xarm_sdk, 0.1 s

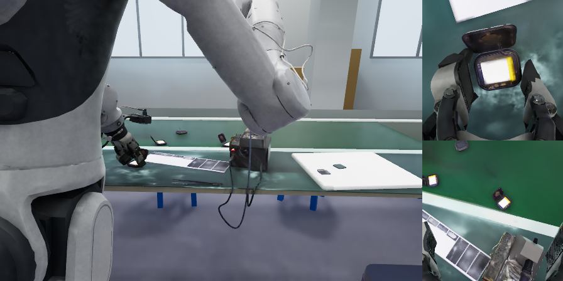R 453 -350 306, 77 22 -60, 26 -97 -3, 121. L 301 -49 25, 40 -25 -88, -54 -84 0, 48. Camera -515 -322 348, 95 4 -29, 4 -100 0
right.set_servo_cartesian([453.4, -349.8, 305.6, -177.5, -53.0, 12.9])
right.set_gripper_position(850)
left.set_servo_cartesian([300.9, -49.3, 24.6, -179.8, -28.1, -32.7])
left.set_gripper_position(341)

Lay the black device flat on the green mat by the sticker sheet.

left.set_servo_cartesian([298.0, -53.3, 20.0, -179.5, -28.1, -33.3])
left.set_gripper_position(33)
